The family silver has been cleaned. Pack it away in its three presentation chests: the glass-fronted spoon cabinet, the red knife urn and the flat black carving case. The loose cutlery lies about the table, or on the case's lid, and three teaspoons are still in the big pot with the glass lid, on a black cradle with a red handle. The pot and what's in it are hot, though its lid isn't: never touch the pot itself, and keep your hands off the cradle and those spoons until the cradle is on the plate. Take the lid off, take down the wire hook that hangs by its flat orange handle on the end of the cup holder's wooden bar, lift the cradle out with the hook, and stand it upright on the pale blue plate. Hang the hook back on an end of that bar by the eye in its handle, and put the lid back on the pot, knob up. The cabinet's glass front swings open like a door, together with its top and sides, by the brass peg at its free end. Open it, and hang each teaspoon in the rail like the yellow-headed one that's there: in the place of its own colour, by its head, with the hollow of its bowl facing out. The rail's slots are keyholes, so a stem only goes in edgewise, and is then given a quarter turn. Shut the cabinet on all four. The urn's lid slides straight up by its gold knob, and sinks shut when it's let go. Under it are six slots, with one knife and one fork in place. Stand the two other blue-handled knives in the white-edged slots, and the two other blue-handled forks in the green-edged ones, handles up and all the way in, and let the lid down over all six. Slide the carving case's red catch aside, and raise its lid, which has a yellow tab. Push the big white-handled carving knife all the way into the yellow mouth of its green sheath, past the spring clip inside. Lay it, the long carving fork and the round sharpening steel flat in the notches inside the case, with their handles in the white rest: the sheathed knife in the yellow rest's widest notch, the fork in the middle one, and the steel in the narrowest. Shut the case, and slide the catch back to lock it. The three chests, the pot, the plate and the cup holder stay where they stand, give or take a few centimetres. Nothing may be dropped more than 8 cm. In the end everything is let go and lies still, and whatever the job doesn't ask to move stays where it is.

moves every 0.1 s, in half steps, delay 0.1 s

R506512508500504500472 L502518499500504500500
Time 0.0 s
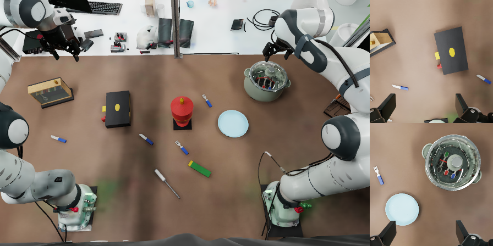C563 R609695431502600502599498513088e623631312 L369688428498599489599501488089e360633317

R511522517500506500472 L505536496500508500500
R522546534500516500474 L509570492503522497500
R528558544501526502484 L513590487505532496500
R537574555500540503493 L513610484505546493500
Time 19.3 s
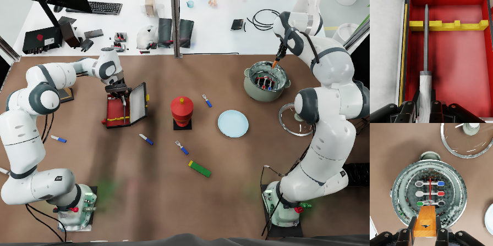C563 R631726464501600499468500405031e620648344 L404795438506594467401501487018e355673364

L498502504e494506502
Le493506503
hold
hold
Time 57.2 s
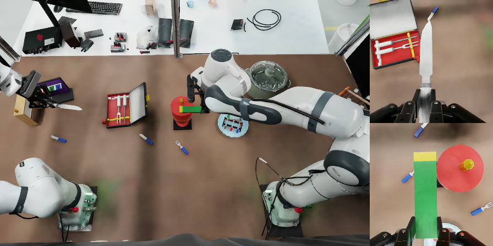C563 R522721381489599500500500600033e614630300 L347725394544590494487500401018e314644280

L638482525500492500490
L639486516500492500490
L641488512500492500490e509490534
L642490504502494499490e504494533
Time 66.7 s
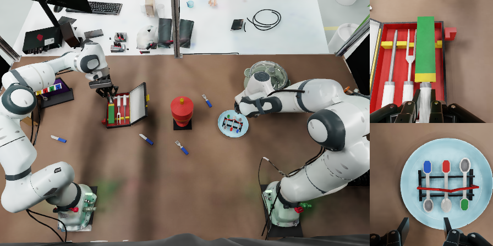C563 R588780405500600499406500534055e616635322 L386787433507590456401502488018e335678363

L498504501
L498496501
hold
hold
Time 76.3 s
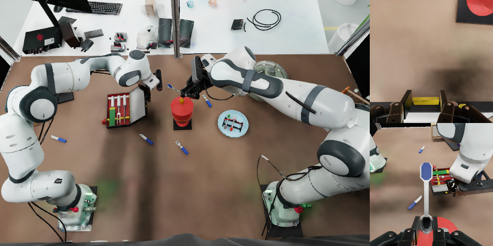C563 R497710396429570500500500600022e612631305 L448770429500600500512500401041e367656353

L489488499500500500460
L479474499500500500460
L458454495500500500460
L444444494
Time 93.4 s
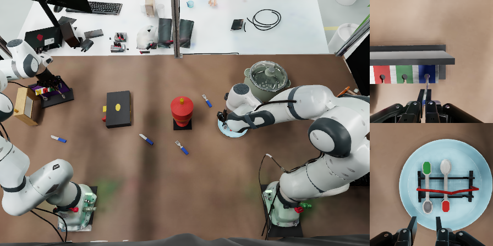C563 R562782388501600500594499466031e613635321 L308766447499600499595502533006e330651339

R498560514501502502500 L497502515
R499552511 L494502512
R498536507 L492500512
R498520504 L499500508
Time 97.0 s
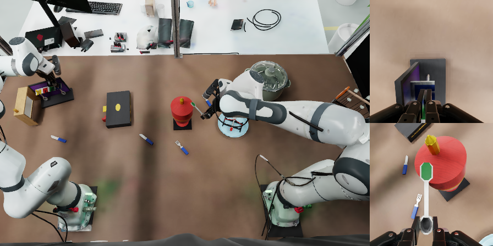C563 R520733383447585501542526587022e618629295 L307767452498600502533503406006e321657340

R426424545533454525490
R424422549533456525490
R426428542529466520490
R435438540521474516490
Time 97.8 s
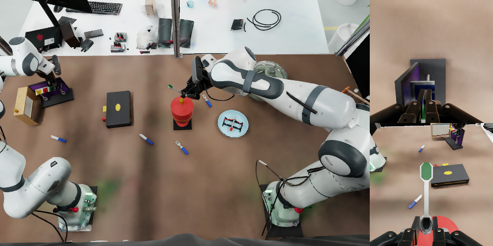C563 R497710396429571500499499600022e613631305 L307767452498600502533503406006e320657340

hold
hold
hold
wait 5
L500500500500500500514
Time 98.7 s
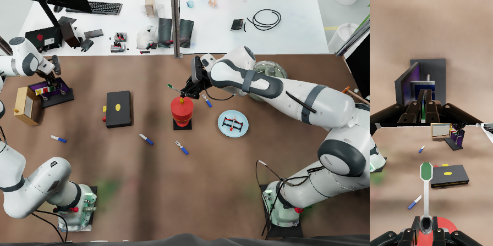C563 R497710396429571500500500600022e613631306 L307767452498600502533503406006e320657340

L500500500500500500514
L500500500500500500513
hold
L502482499
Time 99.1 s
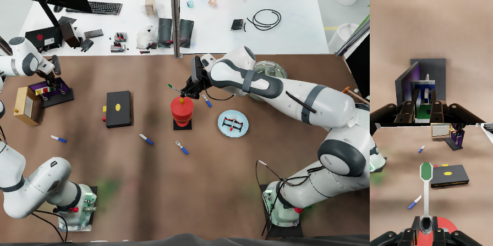C563 R497710396429571500500500600022e613631306 L307767452498600502533503406020e321656339

L502464499
L505430496500498497500
L508412494
L540410483500486490500
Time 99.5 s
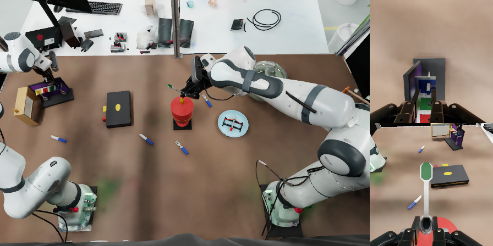C563 R497710396429571500500500600022e613631306 L307755452498600503534503406020e323652336

L571418473497476484500
L602430464496472480500
L613434458496470480500
L621444456495470478500
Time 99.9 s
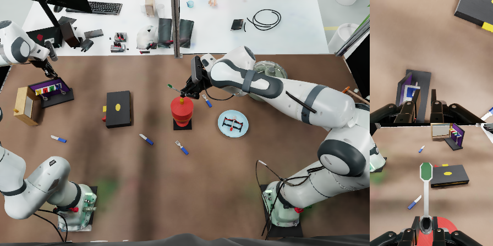C563 R497710396429571500500500600022e613631306 L327739446512599502553496415020e332644329

L623448455495470478500
L623452458494470479500
L623456455494470479500
L626458455492472481500
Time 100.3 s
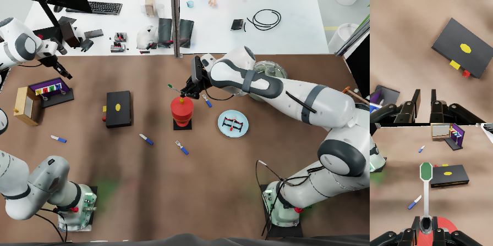C563 R497710396429571500500500600022e613631306 L354728438526596501569482430020e345636320

L623460455492472481500
L624458456489474480500
L627460457489474480500
L625462458491476482500
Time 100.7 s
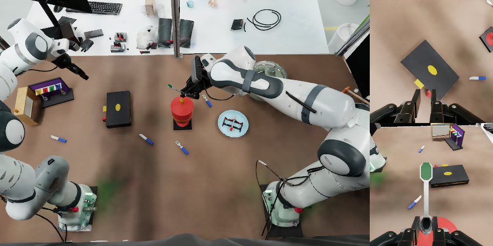C563 R497710396429571500500500600022e613631306 L381719428540592500578466447020e362632311

L625464458491476482500
L627462457489476483500
L625460458488476482500
L625462458489478483500e538502451
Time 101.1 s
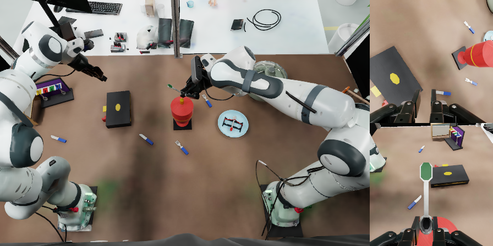C563 R497710396429571500500500600022e613631306 L408711419551586500581452465020e376631301

L625462458489480483500e528504452
L627462459487480484500
L624460462487482484500
L627460459489484486500
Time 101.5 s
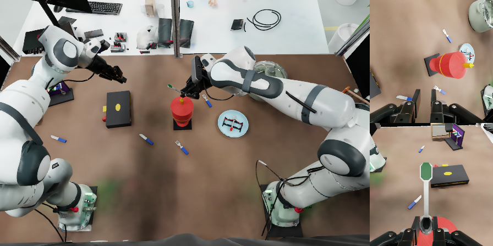C563 R497710396429571500500500600022e613631306 L436704410560580499578441481020e382632292

L627460459489484486500
L625458461490484488500
L625456461491486489500
L612458466492488491500
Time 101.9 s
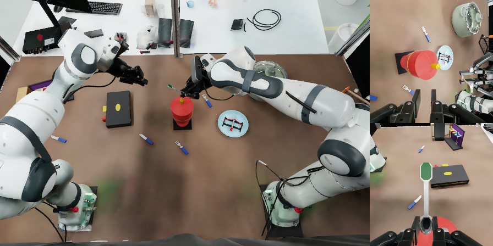C563 R497710396429571500500500600022e613631306 L463695401567574499574433495020e387634286

L598462472494490492500e498500494
L566474483496494495500e491496502
L547480491499498496500
L517492499
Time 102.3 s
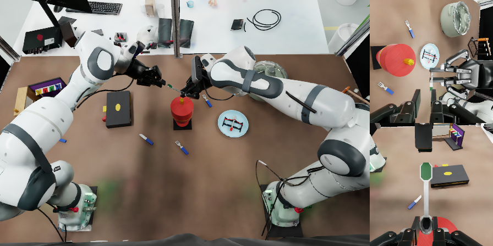C563 R497710396429571500500500600022e613631306 L479690396570572499572430501020e387634284

L504496502
L500496503
L500496503
L501496502
L501496502
hold
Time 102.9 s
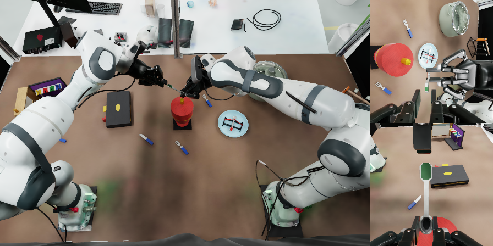C563 R497710396429571500500500600022e613631306 L479690396570571500571430501020e387634285

hold
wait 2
L510514502497500497500
L519528505496502495500
L528536506
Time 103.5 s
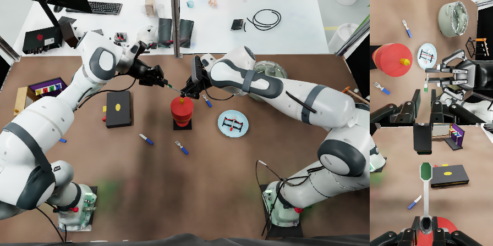C563 R497710396429571500500500600022e613631306 L481692396571570498570429501020e387634286

L529528505
L520514502
L507504502
L497498503
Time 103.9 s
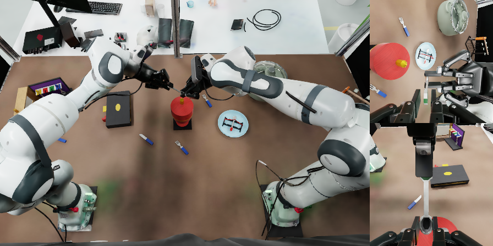C563 R497710396429571500500500600022e613631306 L485696397572569499569428501020e386634290

hold
hold
hold
hold
L500500500498502501481
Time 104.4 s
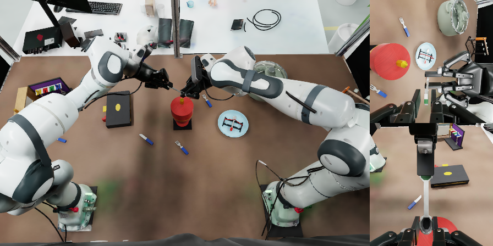C563 R497710396429571500500500600022e613631306 L485696397572570498570428501020e386634290

L500500500500502500481
L500500503500500500484
L498502501500500500494
L500502500500500500495
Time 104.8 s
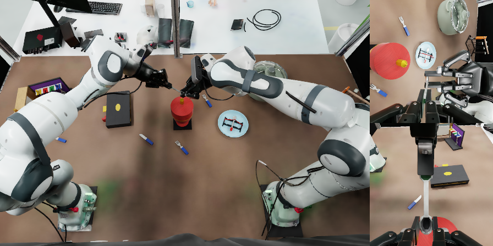C563 R497710397429571500500500600022e613631306 L485696397572570497570428501006e385633291

L500502500500500500495
L500502500500500500495
hold
R502498499500500500514
R502498499500500500509 L498500501
R502498499500500500509
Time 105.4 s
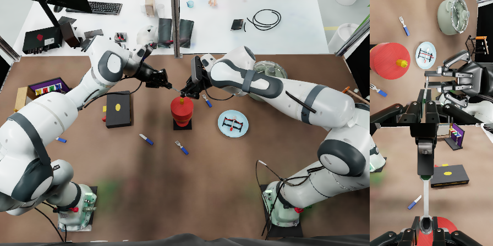C563 R497710397429571500500499600028e613631306 L485696397572570497570428501006e385633291

L500498500
R513492500 L503498500
R523478500 L502498499
R548466499503496497500 L488486502
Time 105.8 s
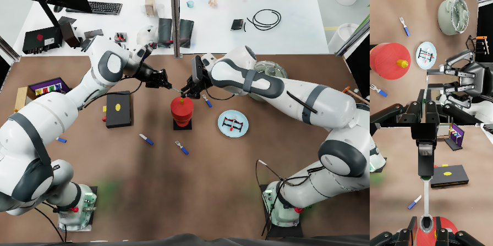C563 R499708397429571500500499600031e614630304 L485696397572570497570428501006e386633290

R563466498507492492500 L476474502
R582498503516480482500 L443464502498498504495
R592526508526472474500 L423466503498498507495
R595562513525466470500 L389486510497498513495
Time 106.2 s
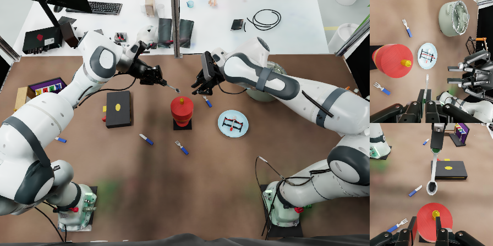C563 R515706398438578500485488598031e618629299 L474690398570571498571430502006e386634288

R591576511525462470500 L373506515494496515495
R585588513523462468500 L363522521495496517495
R582592516523462471500 L367526520497496515495
R578596514519462472500 L370532520495496517495
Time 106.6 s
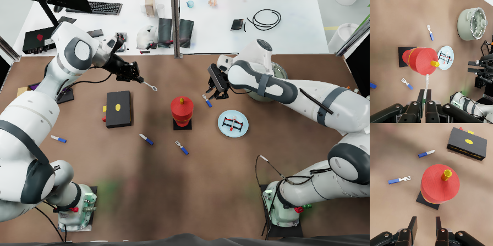C563 R534724400457590499453479586031e619630301 L447693403561579498579439507006e385633286

R579598516516462472500 L371536522495496517495e477492516
R576602518514462473500 L372538523497496515495e472490523
R575602517513462474500 L375542524496496514495
R578604517510464474500 L375546524497496515495
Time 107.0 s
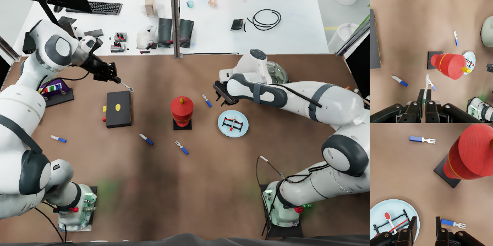C563 R551745403476597499427483566031e617631307 L419701408552585498585449512006e381632289

R579602518508466475500 L375544526498496517495
R578602520505468478500 L375546526497496515495
R580604520505470481500 L376550528497496515495
R572590516503476485500 L377552530497496515495
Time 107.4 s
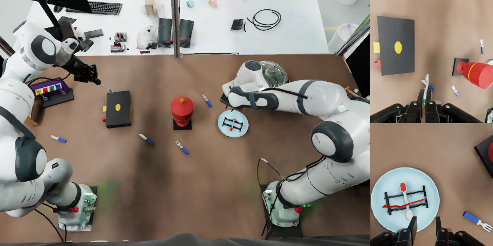C563 R568768406493600499411494545031e614634317 L392711414541591499590459516006e376631296

R564576513503482487500 L377550530497496515495
R544548510501488492500 L379552528497496515495
R530532509502492496500 L379554531498496517495
R512512506 L381556531498496517495
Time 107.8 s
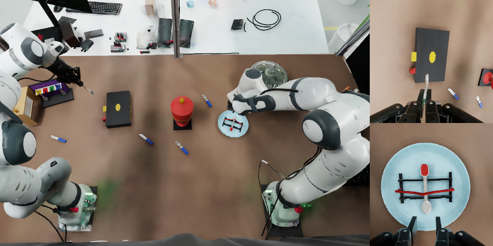C563 R578780408499600499407500536031e613636324 L365722420531595499593470521006e366631305

R504502502 L383556533497494515495
L381560531498494514495
L381562534500494516495
L384564532498494517495
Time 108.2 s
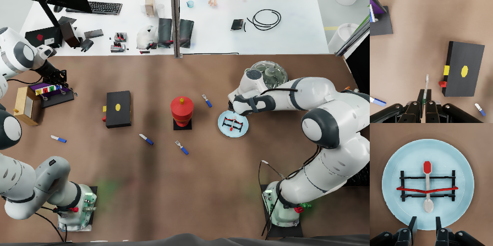C563 R579780408499600500406500535031e613637325 L339734426520598499595481526006e352633314

L387564535498496517495
L386570538500494516495
L388574536500494516495
L402576538498496517495
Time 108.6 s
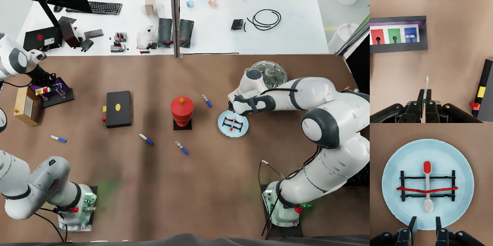C563 R579780408500600500407500535031e613637325 L314748433508600499595492530006e337639324

L410578542498494517495e452548559
L441574538499496511495e469544554
L467570532
L485542530
